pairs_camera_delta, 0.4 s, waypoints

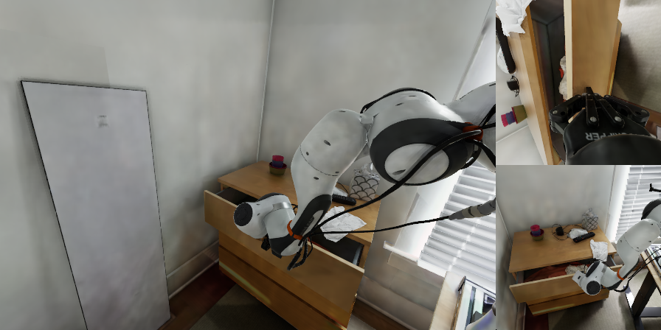R 122 315 850, 40 50 77, -49 83 -28, 0. Camera 497, 7 -93 -35

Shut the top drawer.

position x=+48 y=-21 z=+55 rotation rx=+0.2 ry=-1.6 rz=-0.2 grip=-1
